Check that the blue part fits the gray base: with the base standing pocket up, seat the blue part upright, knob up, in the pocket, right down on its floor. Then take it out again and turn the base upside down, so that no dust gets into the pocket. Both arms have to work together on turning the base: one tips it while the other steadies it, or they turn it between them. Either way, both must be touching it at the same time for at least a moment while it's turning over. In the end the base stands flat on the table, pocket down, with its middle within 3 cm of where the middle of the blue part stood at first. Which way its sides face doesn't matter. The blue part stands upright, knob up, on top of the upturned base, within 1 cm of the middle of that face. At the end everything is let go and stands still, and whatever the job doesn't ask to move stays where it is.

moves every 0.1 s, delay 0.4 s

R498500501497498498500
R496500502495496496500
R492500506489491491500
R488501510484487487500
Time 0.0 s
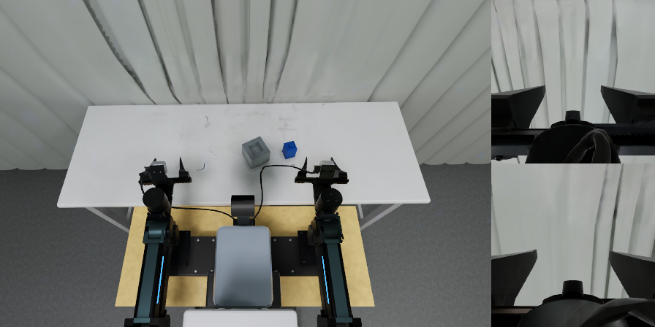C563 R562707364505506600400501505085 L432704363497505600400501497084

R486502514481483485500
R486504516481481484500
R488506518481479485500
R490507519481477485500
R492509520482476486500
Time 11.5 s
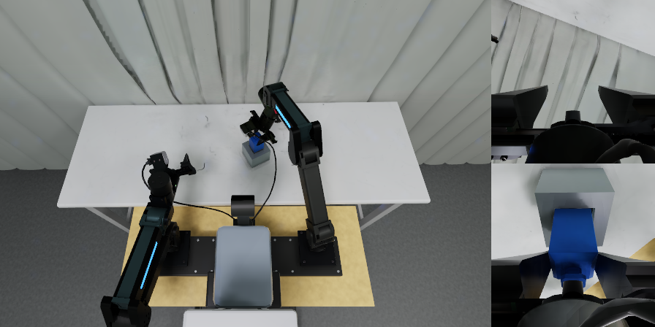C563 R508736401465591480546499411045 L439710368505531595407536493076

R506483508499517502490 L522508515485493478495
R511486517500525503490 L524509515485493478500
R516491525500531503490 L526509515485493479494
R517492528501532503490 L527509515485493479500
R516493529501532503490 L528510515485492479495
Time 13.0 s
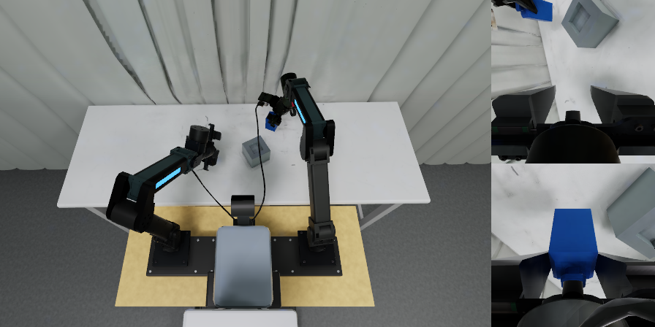C563 R528740430466592518451499413045 L475725391536570561483570430052

R497504506503500503490 L532510515483490481500
R497503505502500502490 L531510514482490481500
R498502504502500502490 L531510513482490481500
R498500504502500502490 L529512512482491482500
R498499504502500502490 L529512512481491482500
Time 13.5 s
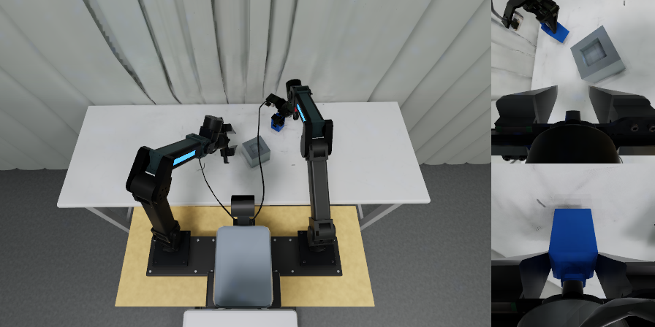C563 R535754439469592524438499422045 L490730399550571550513550415046

R498499503502500502490 L527515511481491483500
R498501503 L526518510481492484500
R499500502 L518519505486494489500
L510518502491496493500
R499500501500500501529 L505512501495498497500
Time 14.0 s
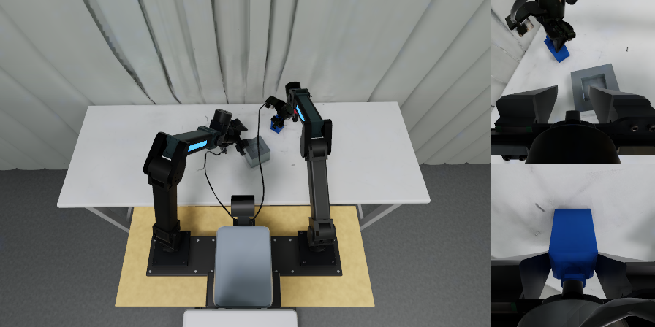C563 R535757439469592524438500422045 L504734406563566540537520409046

R499500501500500501529 L502507500497500499500
R499500500500500501524 L501504499
R499494502501500502506 L500505498
R499493502 L500506498
R499493502 L500506498
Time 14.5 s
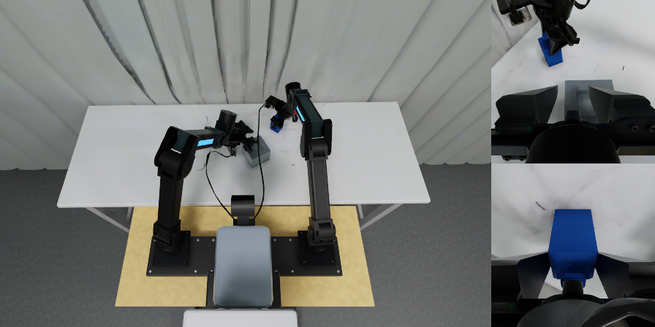C563 R535759440469592525438500422057 L510740409570562536545501411046

R500494502 L500505498
R502489500 L500502499
R505482497
R508469494
R510461491
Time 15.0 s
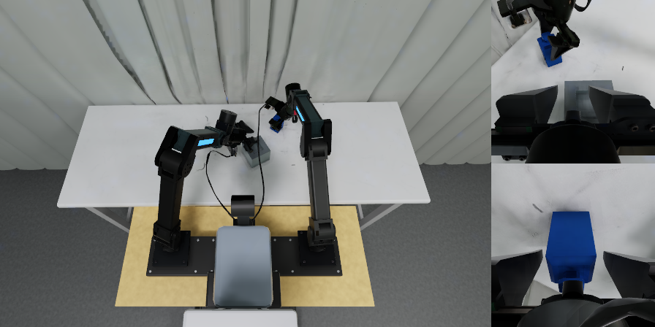C563 R534759439468591524438499422071 L510741409570563535545500411046

R509467490
R507475492
R503489495
R501497497
hold
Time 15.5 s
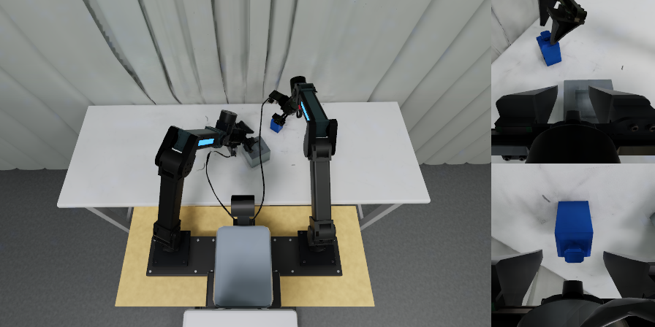C563 R538746438467591526437499422071 L510741409570563534545499411046

hold
hold
hold
L500507502
L501513505500499500500
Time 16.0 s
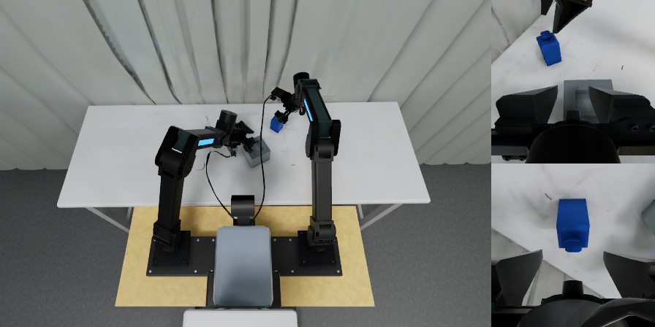C563 R539742437467591525437499422071 L510741409570563534545499411046

L500516504
L500513503
L499512503
L499513502
L499511502501499500494
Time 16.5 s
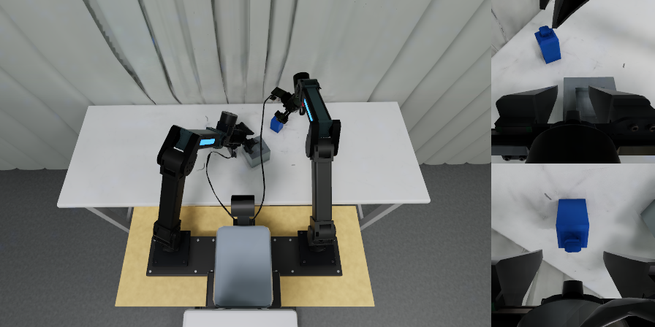C563 R539742437467591525438499422071 L510745409570563534545498411046

L499508502501499500494
L499503502501499500460
L499501501501499500460
L499500501501499500473
L499501500500500500480
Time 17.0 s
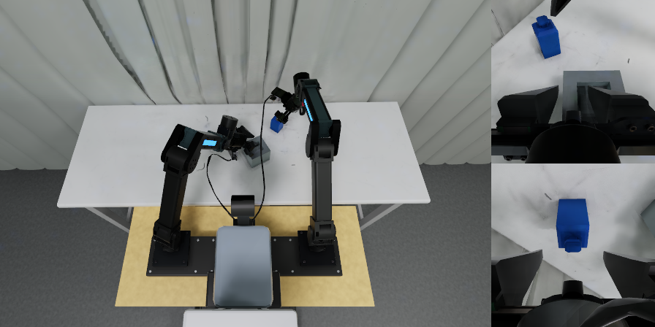C563 R539742437467591525438499422071 L511750409570563534545499411042

L499501500500500500480
L499501500500500500480
R501498499 L500494500502501500490
R501496499 L501487500503503501490
R504491496500498500500 L504479500510510502490
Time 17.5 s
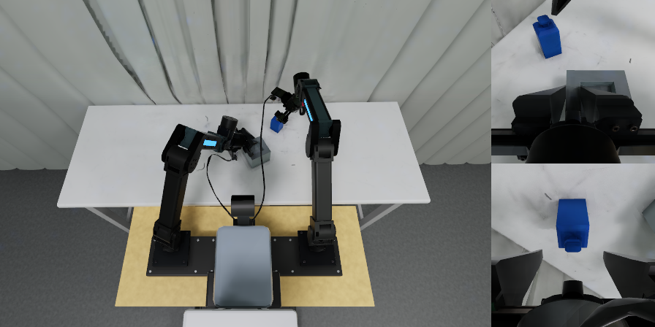C563 R539742437467591525438499422071 L510751410570563535545499411021

R507486494500497500500 L509472500517518503490
R511484489500494500494 L514469500525525502490
R514486486500491500494 L516472498528529502490
R515490483500489500489 L516477497530530503490
R515493481499489500491 L516478497531530503490
R514494481500489500487 L516480496532530502490
R514494480500488501491 L516481495533530502490
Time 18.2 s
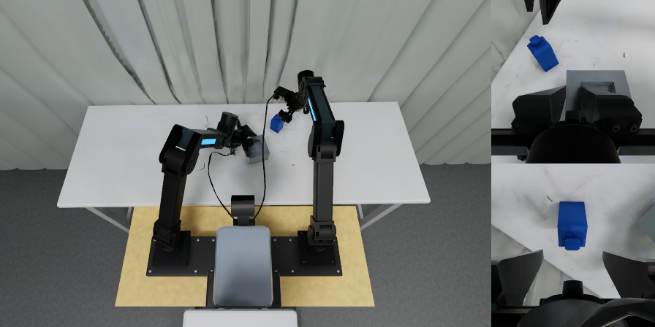C563 R542737434466591523442499419068 L512744409573561531525519405021

R514494481500488501488 L516482494533529501490
R514494480499489501492 L517482493534529501490
R514495480500490501488 L517482493534530500490
R514494479500490501491 L516482492534530500490
R514494480500490501487 L516483492534529500490
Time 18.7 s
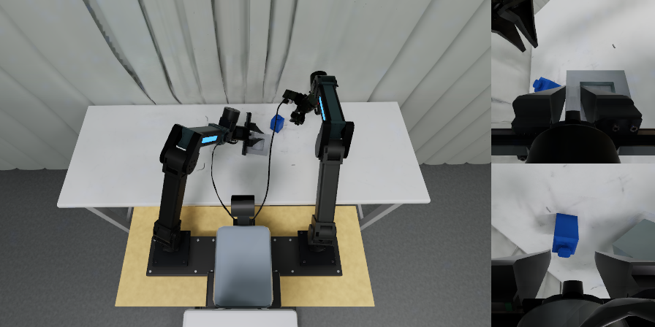C563 R550733427462591518456499410050 L518738407581555522482559421021

R514495479500490501491 L516484491535529499490
R513496479499490501488 L517487490535529498490
R513495479499491501492 L517489490535530497490
R513495478500491501488 L518492490535530497490
R513495478500491502491 L518494490535530496490
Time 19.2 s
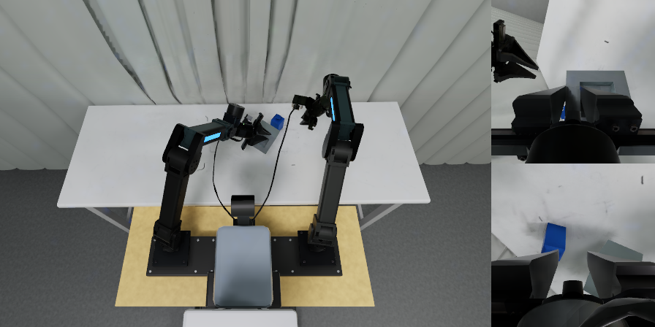C563 R558731419459590512470499405031 L524734404585551511454583469021

R512497478500490502489 L519498490534530495490
R512499477499490502493 L519501490534530494490
R511501476499489502490 L519504490534529493490
R510503476500488503494 L520506490535529492490
R509506476500487503500 L521509492535529491490
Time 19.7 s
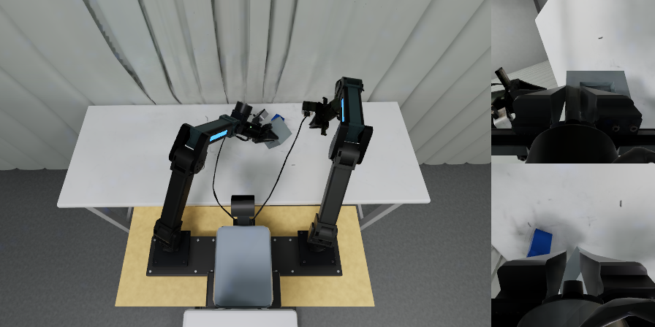C563 R566729411457590507483500402013 L531734400587550497453583531021

R508509477499487503500 L522511492535530491490
R505512478499487503500 L521514492534530491490
R503516479498486503500 L521516491533530490490
R499519482498487502500 L520518490532528490490
R496520483497489502500 L519520489531527490490
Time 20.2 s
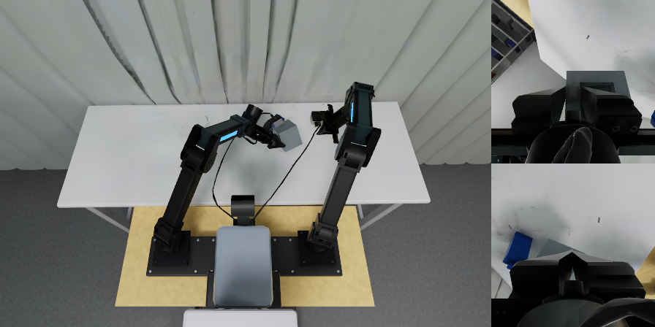C563 R573731403453588501500500400000 L539741396585551485480556580021

R494515489498493501500 L516515492524521491490
R494510494498496500500 L513511495517515493490
R495505496 L508502499509509494490
R497503496 L505495500505505495490
R498502495 L504492499502503496490
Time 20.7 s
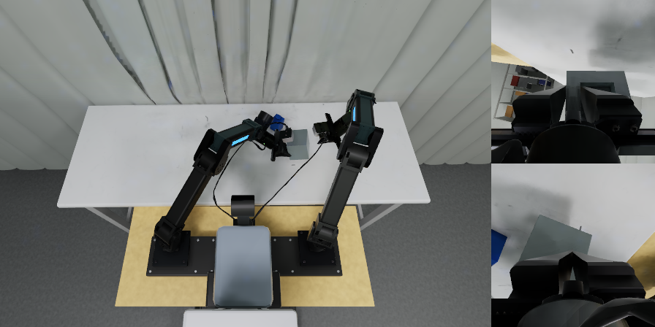C563 R573738396450586492517501401000 L547754392580555475520514597021

R498502495 L504491500501502496490
R498501495 L504491500501502496490
R499501495 L504491500501502496490
R499501495 L504492499501502497490
R499501496 L503493499500501497490
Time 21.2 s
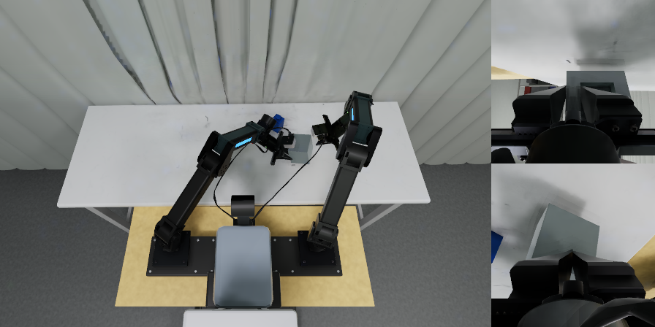C563 R572739396451586492519501402000 L549758392579556474529504596021

R499500498 L502495499
L501496499
L501497500
L500498500
hold
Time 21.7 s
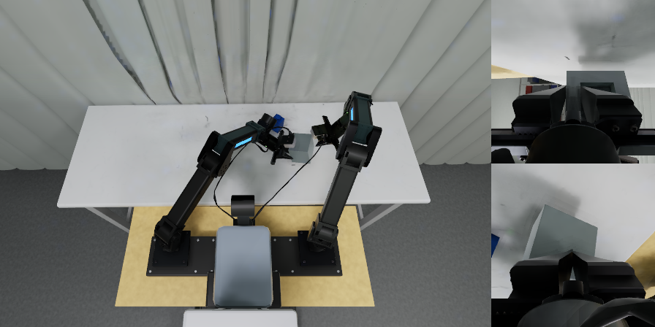C563 R572740395451587490520500402000 L549757392580554474530502595021

hold
hold
hold
hold
R495504500 L501508500499500497490
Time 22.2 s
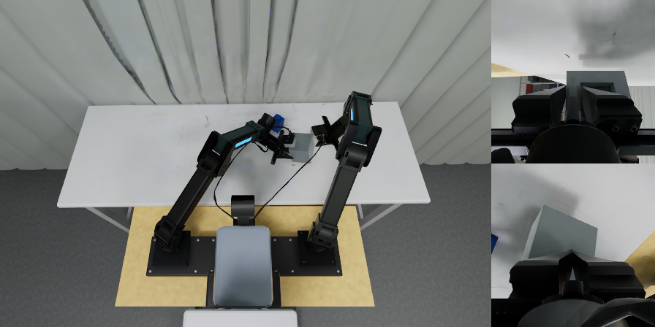C563 R572740395451586489520499402000 L550756392580553473530502595021

R489509501 L502515499498500493490
R484512504 L502517499497500491490
R483511507 L501518500496500492490
R485509508 L501512501496500492490
R487506507 L501509501497500491490
R488503506 L501506500497500490490
R488502505 L501504499497501490490
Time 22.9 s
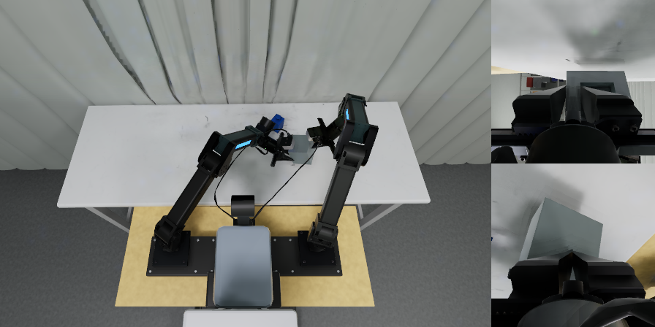C563 R568743395452587488521498402000 L551759391584546472531501595021

R490499504 L500502499497501491490
R492497503 L500501499497501491490
R494495502 L500501499497501492490
R496493502 L500501499498501492490
R496493502 L500501499499501495520
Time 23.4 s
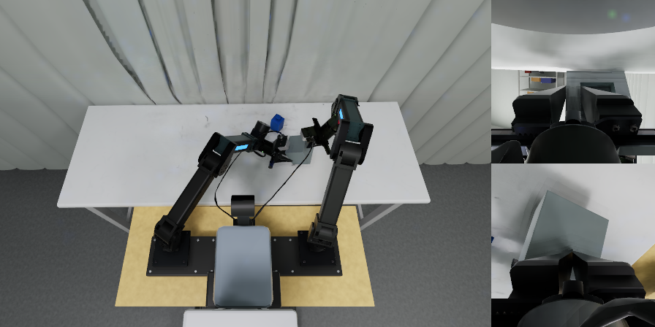C563 R564745397453587488521498402000 L550762392590533471530502596021

R497495503 L499502500500500497520
R497496503 L499505501500499500517
R497497502 L499508502500497502500
R497497502 L500509502499497503500
R497497502 L500509503499497503500
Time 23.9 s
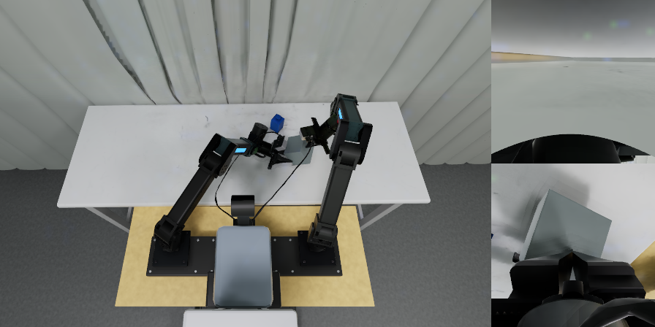C563 R563744397452587488521498402000 L550761391592521468532501595030

R498498501 L500508503499498503500
R499498501 L500508502500498502500
L499507500
L499505500
hold
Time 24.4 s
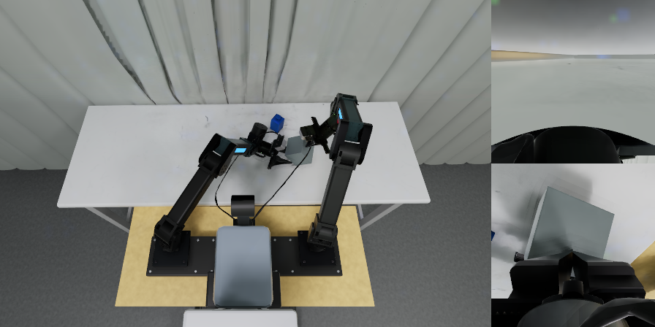C563 R562744397451587489520498402000 L550761391593520469532500595039

hold
hold
hold
hold
L495500501500500502500
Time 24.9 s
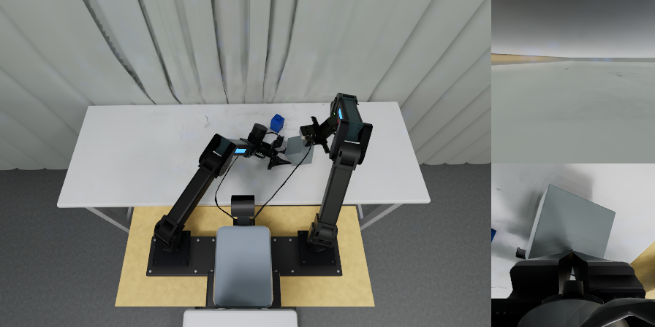C563 R562743397451586489520499402000 L550762392593522470531501595039

L491500501501500504500
R497500501 L486501504501500506500
R495499502 L485499507503500505500
R490498503 L485500506503500504500
R488498504 L488499505502500504500
R487497505 L491499504502500503500
R487497505 L492498503502500503500
R489496505 L493498504
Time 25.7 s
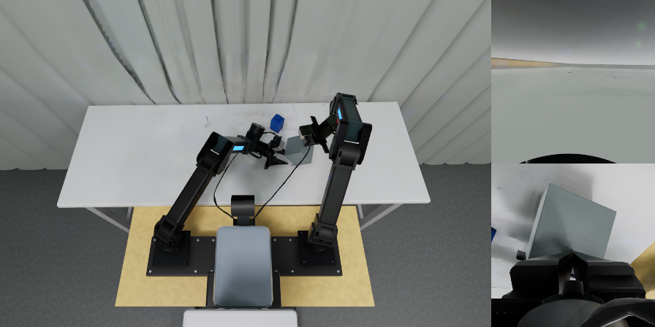C563 R561743397451587489520499402000 L545764392591528470530502595039

R490495504 L493497504501500502500
R495494503 L491498504502501504500
R498492503 L489499504502501505500
R500487505500503500500 L486499505502501505500
R500483507499506500500 L484499506502500504500
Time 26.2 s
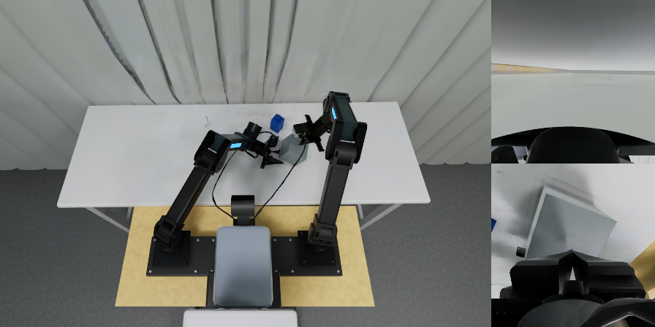C563 R556742399451587489520498402000 L541766394590534471530502595039

R497486513499510499500 L484497506503501503500
R495492516499513499500 L485496506503501503500
R493498519499514498514 L485495506502501503500
R493500522499515498512 L485495506
R493502523499515498522 L483493506501500502500
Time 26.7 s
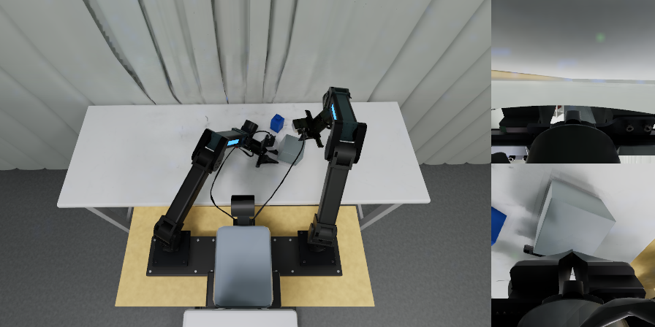C563 R555737402451587492515499401000 L535768395586542472530503595039

R493505523499515498514 L481491506
R493505523499515498522 L478484509500498502500
R493505524500515497516 L474480510499496502500
R493506524500516497523 L463472516499486503500
R493506525500516497516 L454467520498477505500
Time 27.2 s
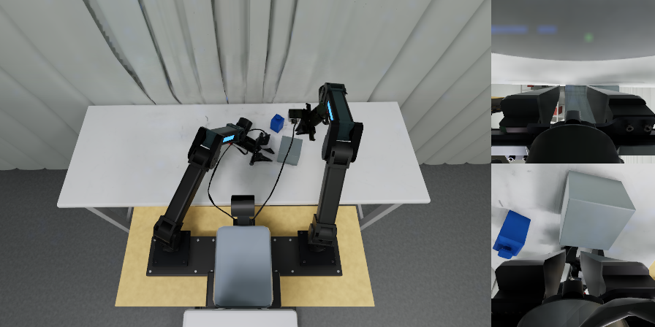C563 R551735410453588501494497400021 L528768398584546473530502595039

R493507525500516497522 L452465524499470504500
R494507525500515497515 L454465522500468503500
R494507524501515498520 L457468516501468501500
R495507523501516498514 L457468514502468501500
R495507523501516498513 L457470512503467499500
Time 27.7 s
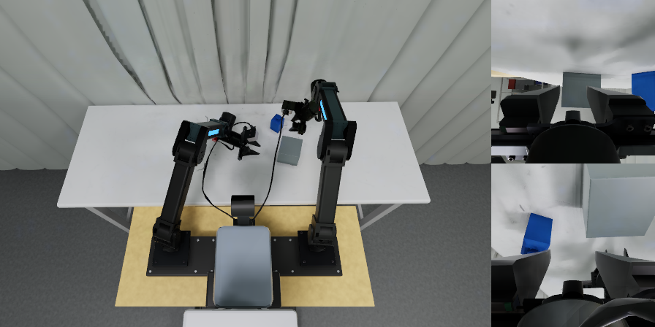C563 R547737419457589511470497405055 L511758403585551489510505599039

R495507523501516497507 L458470510504467498500
R495509522501515497500 L459471507504467497500
R494512522501515498500 L459471506505468496500
R496513517501510499500 L460473504506469495500
R498511513502506499500 L460474503506469494500
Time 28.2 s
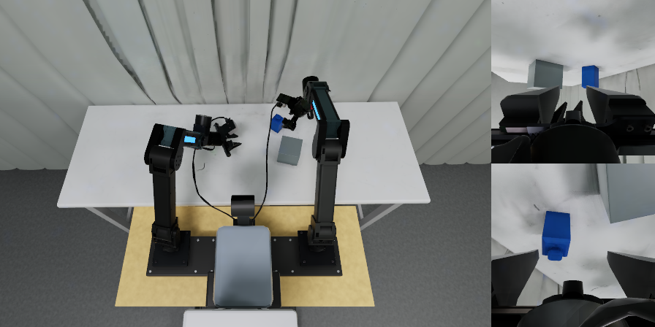C563 R543739428462591519449497414082 L490745407578554532460503592039

R501506509502503498500 L470478503506477495500
R501503507502501498500 L479482504505484496500
R501504505 L489489502503492497500
R501503505 L495492502502496498500
R502502504 L498494502
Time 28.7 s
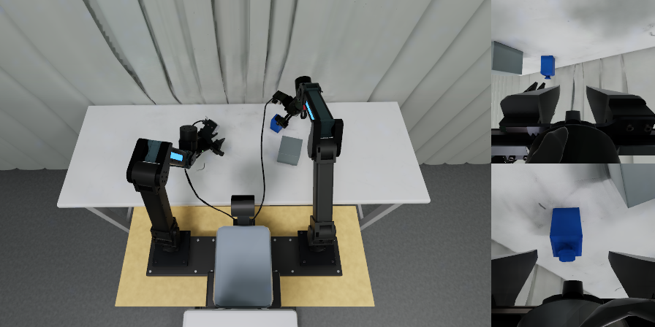C563 R540743433466591524436497423084 L472735406555548568422500563039

R502502504 L499494502
R501501504 L499494501
R500501503 L499494501
L499496501
L499498501
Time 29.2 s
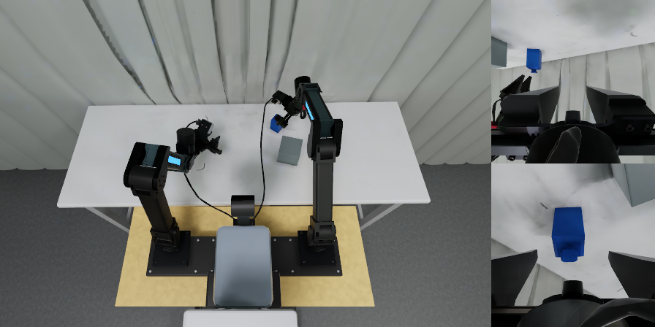C563 R540744434467591525436498423084 L468733407549546574416501555039

hold
hold
hold
hold
R498507502
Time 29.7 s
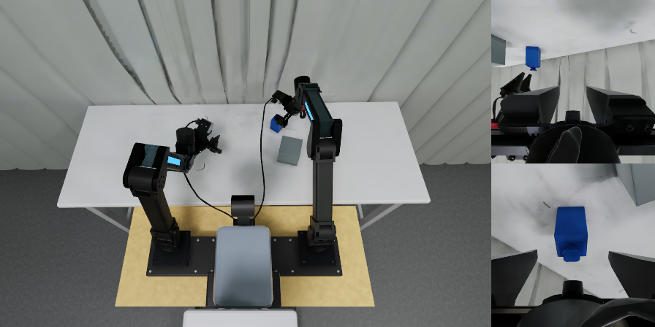C563 R540744435468591526436499423084 L468732407549544575416501555039

R495514504
R492522506
R491526508
R492524508
R493519507
R495511506
R497507505
R499503502500501500460
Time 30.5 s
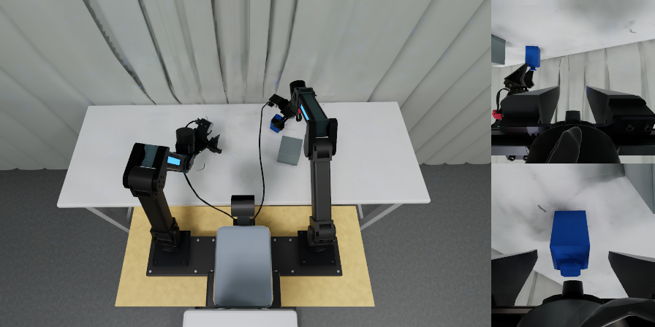C563 R537753437468591525437499423084 L468732407549544575416501554039

R500501501500501500460
R500500500500501500460
R500500500500500500460
R499500499500500500460
R499500499500500501460
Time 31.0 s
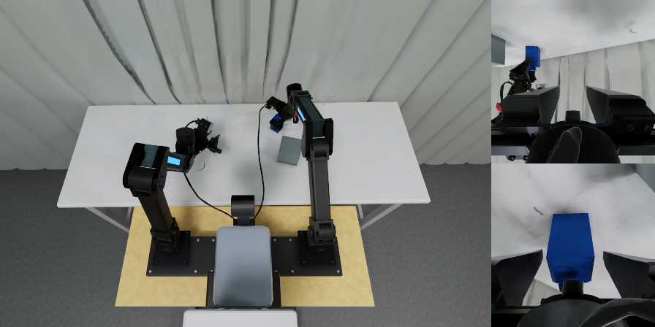C563 R535758439468591526436499423061 L468732407549544575416501554039

R499500499500500501460
R499491499
R499482499
R499457499
R499436502
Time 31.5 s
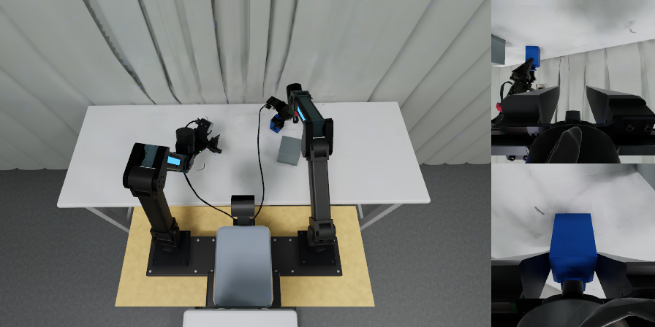C563 R535758439468591526436500423045 L468732407549544575416501554039

R502435489
R506448472
R509468460
R512480458
R513489456
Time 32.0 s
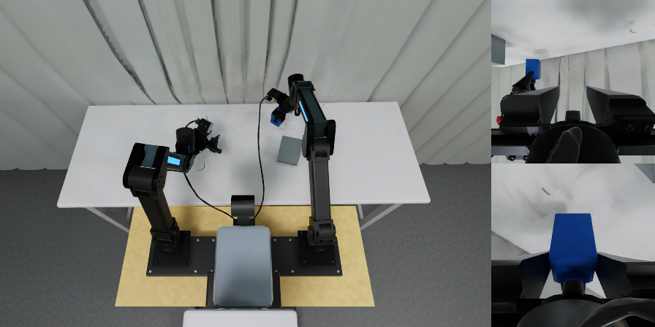C563 R535743439468591527436500423045 L468732407549544575416501554039

R513494455
R513500455
R512505455503499501490
R509505467503499500490
R506502478503499500490
